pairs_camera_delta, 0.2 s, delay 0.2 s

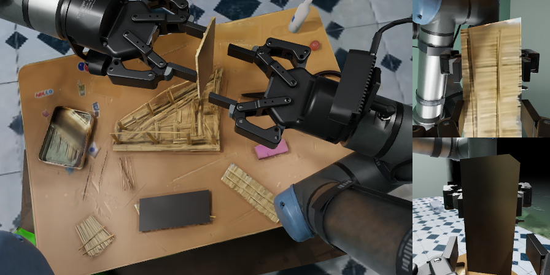R 21 -83 527, -93 -34 10, 36 -90 26, 67. L -8 -103 499, 94 34 -10, 35 -90 27, 54. Camera 722, 0 -28 -96

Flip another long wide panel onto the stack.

R: position x=-16 y=-6 z=+1 rotation rx=+0.0 ry=+0.4 rz=-0.6 grip=-24 | L: position x=+0 y=+0 z=+0 rotation rx=+0.1 ry=+0.0 rz=+0.0 grip=-10
